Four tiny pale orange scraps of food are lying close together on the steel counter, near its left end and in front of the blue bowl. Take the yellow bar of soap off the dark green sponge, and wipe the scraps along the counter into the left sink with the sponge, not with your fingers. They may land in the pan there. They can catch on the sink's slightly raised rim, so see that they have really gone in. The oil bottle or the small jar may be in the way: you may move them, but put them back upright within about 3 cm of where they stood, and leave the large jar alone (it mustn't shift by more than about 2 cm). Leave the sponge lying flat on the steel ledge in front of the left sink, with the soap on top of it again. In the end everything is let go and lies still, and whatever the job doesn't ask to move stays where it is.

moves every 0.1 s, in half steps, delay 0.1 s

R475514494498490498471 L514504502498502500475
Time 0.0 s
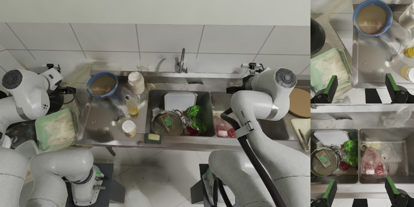C559 R601687376499588547600502499091e584642227 L379686379499588547600501500091e396642230

R447528488495482495471 L527508506494504501475
R431536486493476493473 L537508508494506501476
R416540481493472493489 L551510510490508500494
R411540476493468493500 L561510513490508500500
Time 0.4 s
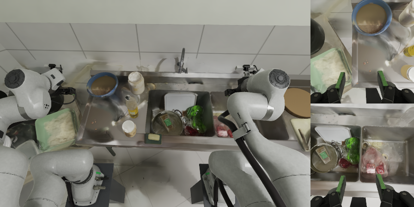C559 R596691376498590544600499505061e586642227 L381687380499589546600502498065e396641231

R407540472493466495500 L567510514488508500500
R425530474496472497500 L554504514490506500500
R423528474496472497500 L554502514488504500500
R419530474496470497500 L556502515488504498500
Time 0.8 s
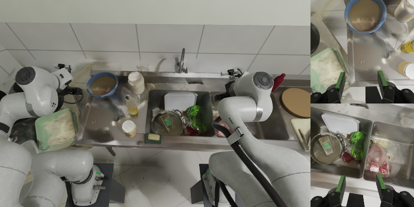C559 R585698373496592539598496519062e591642228 L388690381499591542600504493065e394638233

R409536470495468495500 L564502516486506498500
R425528474496474497500 L554500514488506498500
R423530474496474497500 L556502515488506500500
R421532476494472497500 L558502515488506500500
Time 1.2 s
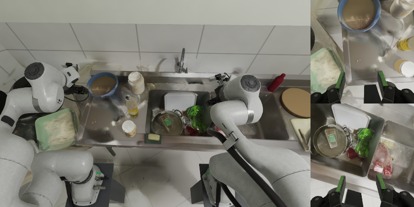C559 R573704370494593535594493534062e596642229 L395692382500593537599504489065e393634238

R413538477494468497500 L565504514488506500500
R426532483494474497500 L555500512490504499500
R423536486494474497500 L557502513488504498500
R417540487492472497500 L559502513488506498500
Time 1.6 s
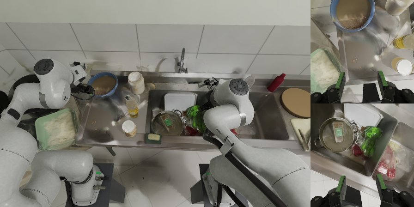C559 R563708366493595532589491546062e601641231 L402693384501594534599504486065e392631242

R407546488490468497500 L565504514486506500500
R423538490492474499500 L555502512488504500500
R421540490492474497500 L557502513488504500500
R417540489492472497500 L559504513488506498500
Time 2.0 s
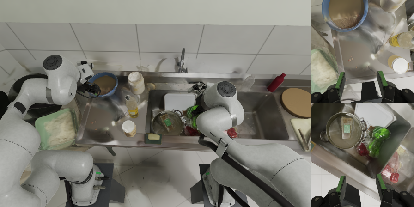C559 R553714364492596527582491557062e603636236 L408695385501596529598505482065e392627247

R407542486490468497500 L565504512488506498500
R421534490492474497500 L555502510490504499500
R419536490490474497500 L557502511488504500500
R413534489490472497500 L561504511488506500500
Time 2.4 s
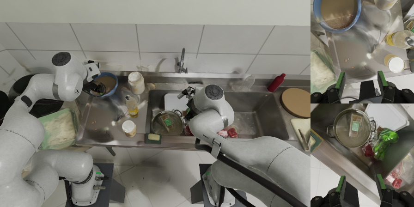C559 R543721361492597523573490567062e604630244 L415697386501597525598504479065e392624252

R403538487488468496500 L567504512486506500500
R416530491490474499500 L557502513488504498500
R412534491488474496500 L559504513488504498500
R408536490488472496500 L559504513488504500500
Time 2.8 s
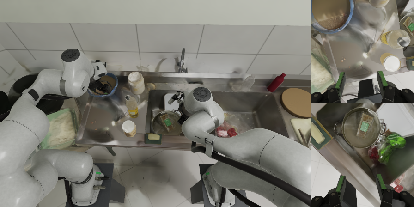C559 R533726359493598519563490577062e602624253 L421698388501598521597504475065e393621258

R399540487488470496500 L565506512486506500500
R412532491488474498500 L557502509488504500500
R411536488488474498500 L559504511488504498500
R409538488488472496500 L561504511488504498500
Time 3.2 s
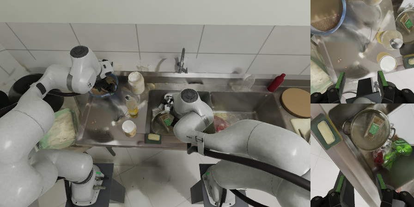C559 R524731357494599515553491584062e597620263 L427700389501599516596504472065e393619263

R399542485488470496500 L565506512488506500500
R415534487490476497500 L555502510488504500500
R411538488488474496500 L559504511488504500500
R409540488488472496500 L561504511488504500500
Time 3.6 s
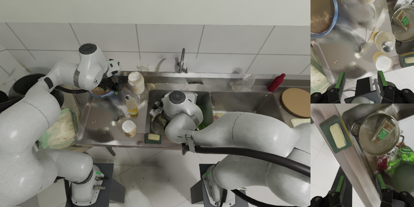C559 R514736354496599510542492590062e590616273 L434701390501599512595503469065e395617270

R401542487488470496500 L565504512486506500500
R416536491490476497500 L555502508488504500500
R416544491490474497500 L557506511488504500500
R418550494491470495500 L561508511488506500500
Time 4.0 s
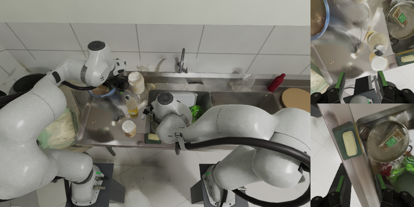C559 R502742351497600504529497596062e581615285 L441703392500600507594503465065e396615278

R418554494491466493500 L563510510486506500500
R432544496493474495500 L553508508488504500500
R445548500496482497500 L542512506490502499500
R463548504498490500500 L531516507494500499500
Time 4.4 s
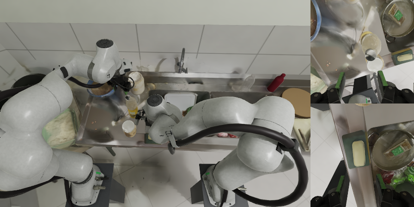C559 R495749350500600500518500598062e574615293 L447705393500600503592501462065e398615283

R473546506500494500500 L524516504
R479540505 L522514501
R479532505 L522510503
R481526505 L522510503
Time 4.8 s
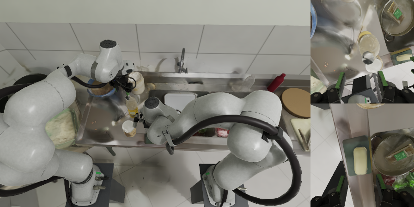C559 R492756350500600499514501599062e569617300 L449708393499600500592501461065e398614287

R481522505 L520508503
R481520505 L518510503500498500500
R481520503 L518510503
R481520503 L518510503
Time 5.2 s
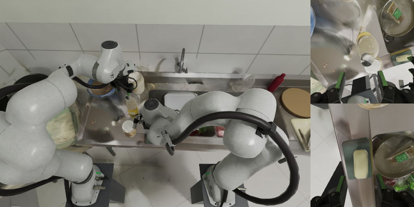C559 R492759350500600499514501599062e567617302 L450710393499600500592501461065e399614288

R483516504 L516508502
R483510504 L514504504
R483506504 L512502504
R485502504 L512500502
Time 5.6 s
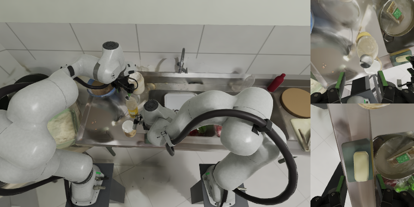C559 R491761349500600499514501599062e566618304 L450711393499600500592500461065e399614289

R485502504 L512498502
R488502502 L512498502
R490502500 L510498501
R494502499 L506498503
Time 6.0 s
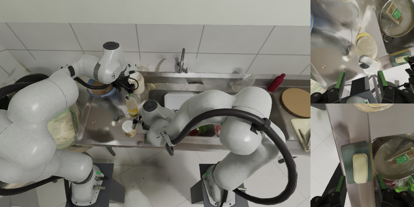C559 R490761350500600500514500599062e565618304 L451711393500600500592500462065e399614289

hold
hold
hold
hold
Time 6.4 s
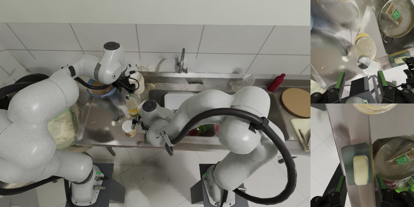C559 R489761350500600500515500599062e565619305 L452711393500600500592500462065e399614289

hold
hold
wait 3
R504500501 L498504500498484500500
R504502501 L500508498498468500500
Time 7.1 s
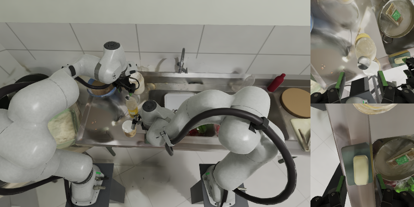C559 R489761350500600500515500599062e565619305 L452711394500600500593500463065e399614290

R506504501 L502512498498456500500
R506504499 L502514498500450500500
R508506499 L504514501500448500500
R510510500 L502516500500446500500
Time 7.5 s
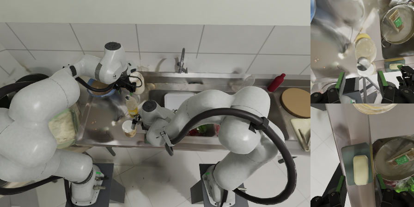C559 R489761350500600500514500599062e565619305 L452712394499600500599500484065e400614290

R510512498500502500500 L500516502500446498500
R512514498 L500516502500446498500
R514516498 L500518500502446498500
R514516498500504500500 L500518498500446498500
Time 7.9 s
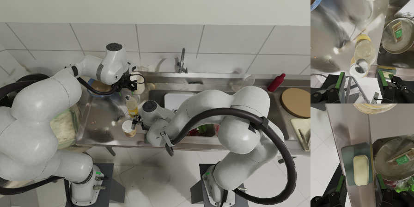C559 R489762350500600500515500599062e564619305 L453714394499600499599501512065e400615291

R514516500 L501520496500444498500
R514518500 L499520496500444498500
R514518500 L497520495500444498500
R514520502 L497520495500446498500
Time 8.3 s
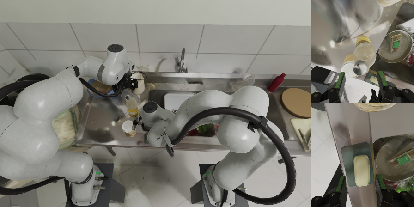C559 R490763349500600500516500599062e564619306 L454715394499600499592501539065e401615292

R514520502 L497520495500446498500
R514520504 L497520495501444496500
R514520502 L497522495501444496500
R512522502 L497522493501444496500
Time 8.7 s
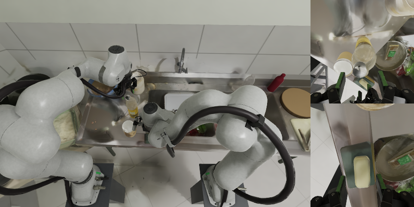C559 R490765349500600500516500599062e563619307 L454717394498600500577502563065e402615293

R512522502 L497522493501444496500
R512522502 L497520491501444496500
R512522504 L497520491501444496500
R512520504 L497520491501444496500
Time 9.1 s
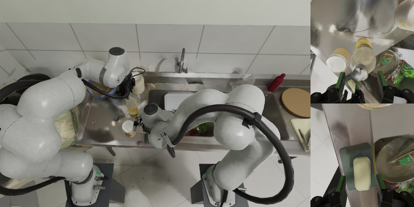C559 R490767349500600500516500599062e562620308 L454719395498600500556501583065e402615293

R512520502 L499522494501444496500
R510520501 L499522494501444496500
R510520501 L499522494499444496500
R510520501 L497522493499444494500
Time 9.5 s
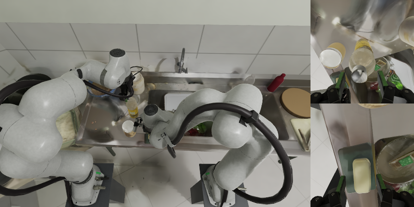C559 R490769349500600500516500599062e561621310 L454722394498600500528500596065e403615294

R510520501 L497522493499444494500
R510520501 L497522491501442494500
R510516501 L499518492501460496500
R508512501 L499512492501476496500
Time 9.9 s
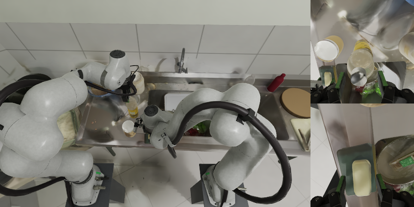C559 R491771349500600500516500599062e560622311 L454724395498600500501500600065e403615294

R508510501 L499508492499488496500
R508506501 L497508493499494496500
R508506501 L497508493499496496500
R508506501 L497508491499496496500
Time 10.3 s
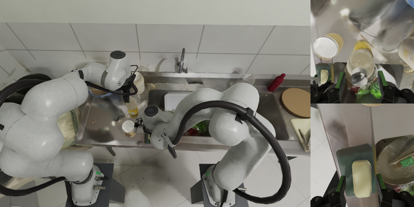C559 R491772349500600500516500599062e560622312 L454724394498600500497500600065e403615295

R508506501 L497506493
R506504499 L497504493
R504502499 L497500495
L498496498
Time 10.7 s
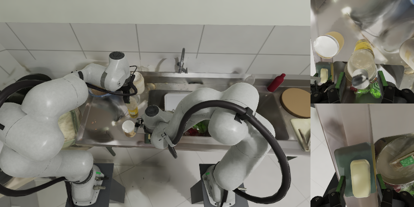C559 R492773350500600500517500599062e560622312 L454726394500600499495501600065e404615295

L498494498
L498494498
L496494497
L496494497
L496496497
L496498497
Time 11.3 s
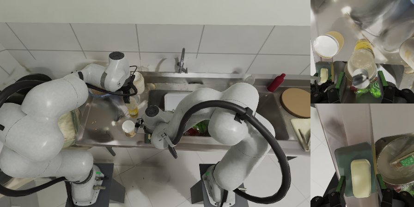C559 R492773350500600500517500599062e560622312 L454725394500600500495500600065e404615294

hold
hold
hold
hold
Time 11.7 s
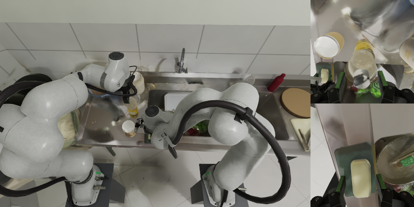C559 R492773350500600500517500599062e560622312 L453725393500600500496500600065e404615293

hold
R500498500500500500460 L500500500500500500460
R500498500500500500460 L500500500500500500460
R500498500500500500460 L500500500500500500460
R500498500500500500460 L500500500500500500460
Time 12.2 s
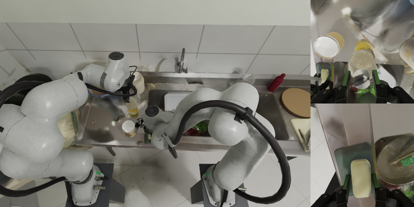C559 R492773350500600500517500599039e560622312 L453725393500600500496500600038e404615293

R500498500500500500465 L500500500500500500470
R500498500500500500465 L500500500500500500470
R500498500500500500465 L500500500500500500470
hold
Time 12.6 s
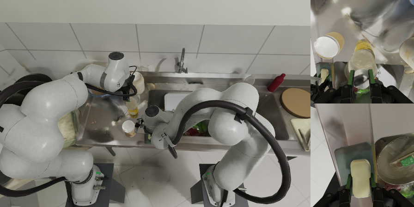C559 R492773350500600500517500599035e561621311 L453725393500600500496500600030e404615293

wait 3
R500472500500504500490 L494476513
R500444500500508500490 L488452526
R515422506500514500490 L476452553
R531408509500518498490 L468454578
R535420507498516498490 L470466580
R558442515498516500490 L468480590
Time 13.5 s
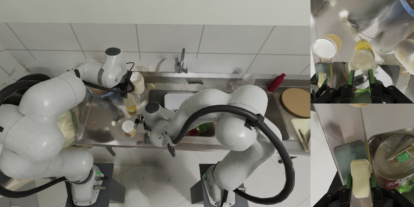C559 R493762352500600501524499597035e565619305 L449720399501600501495499600030e403615295

R578462522498516500490 L469492598
R576480522496512499490 L476496591
R583486527496512499490 L473496597
R585486529496512499490 L470496603
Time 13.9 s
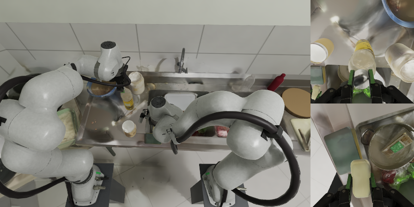C559 R502758356500600502531498595035e571616299 L444720409501600501495499600030e402615302

R571486523496512501490 L474494593
R577484526496512501490 L469494598
R581482528496512501490 L466494602
R571484523496510499490 L472494593
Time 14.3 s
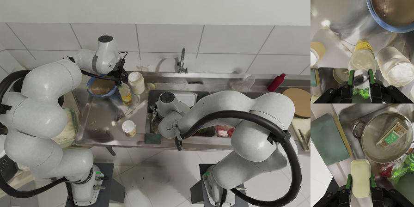C559 R513757362500600501537499593035e575615297 L439720420501600500495500600030e400617311

R577484526496512501490 L472498593
R579484526496512501490 L472502591
R569484523496510501490 L476504579
R575484526496512501490 L483512560
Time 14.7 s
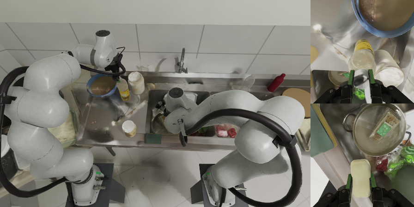C559 R522755366501600501542499591035e578615295 L436720428502600500495500600030e399619318

R579482528498512502490 L489520545
R569484523498510502490 L493520531
R573484525498510502490 L496516526
R571484523498510500490 L496510528
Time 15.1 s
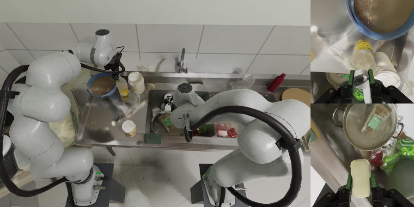C559 R533754371500600501548499588035e581614293 L434723431502600499496501600030e398621323

R569484523496510499490 L496506528
R552488516498506500490 L496504528
R547488513498504500490 L498504528
R541490510498504500490 L496506528
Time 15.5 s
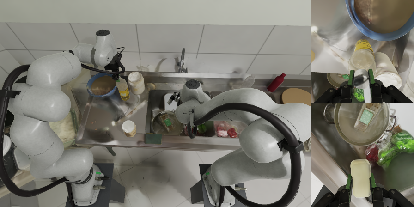C559 R542752375500600501554500584035e583614292 L434724431502600498496502600030e398621323

R539490510 L496506528
R539490510 L496506528
R535490507498502498490 L496506528
R531490507 L496506526
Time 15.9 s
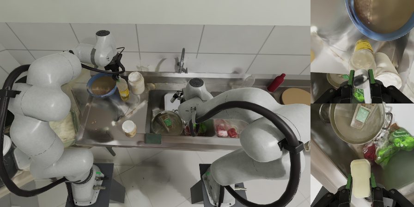C559 R545752377499600501556500583035e584614292 L434724432502600499496502600030e398621324

R529490506 L498504524
R531490507498500498490 L501504518
R531490507 L504502511
R525490506 L505502505
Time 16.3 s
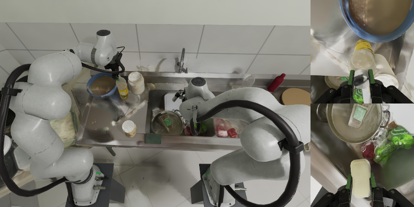C559 R548752378499600501557500582035e584614292 L433725435500600500497500600030e397622326

R522492503 L504502499
R516492500 L503502494
R514492500 L501502492
R514492500 L499502494
